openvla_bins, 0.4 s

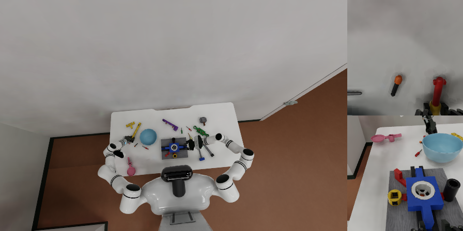R 105 253 1285, -69 31 65, -8 -93 35, 30. L -377 202 1405, 21 -12 97, -91 -38 15, 21. Camera 1396, -1 -36 -93

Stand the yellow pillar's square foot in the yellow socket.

128 128 128 128 128 128 132 128 128 128 128 128 128 79
